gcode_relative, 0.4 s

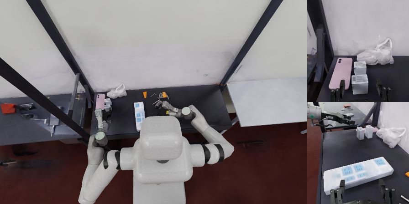R 374 22 109, 23 91 -33, 97 -24 1, 69. L 418 379 115, 96 6 -29, 7 -100 1, 67. Camera -134 46 1248, 47 -3 -88, -6 -100 0

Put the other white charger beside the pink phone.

M2
